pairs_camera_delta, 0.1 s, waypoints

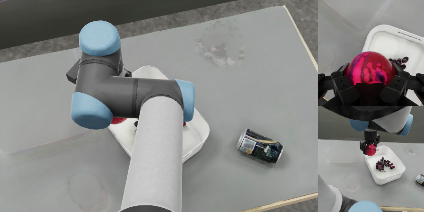R -113 8 1009, 0 47 88, 54 -74 40, 74. Camera 1050, 0 -46 -89

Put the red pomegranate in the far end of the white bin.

position x=+9 y=-20 z=+12 rotation rx=+0.0 ry=+1.2 rz=+2.2 grip=-40
